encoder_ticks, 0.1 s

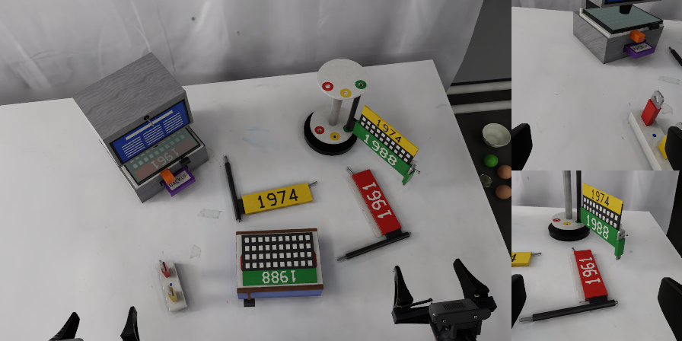R joints 4 1 -1 -7 19 6, 179 -297 179, 98 0 -21, 1 -100 1, 100. L joints -1 5 1 -7 23 0, 174 279 137, 91 -7 -40, -4 -100 9, 100. Camera 3 7 944, 47 -3 -88, -11 -99 -2
2088,2060,2042,1972,2260,2117,100,2036,2110,2060,1972,2315,2048,100

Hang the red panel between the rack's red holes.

2087,2107,2020,1986,2275,2140,60,2036,2110,2060,1972,2315,2048,100
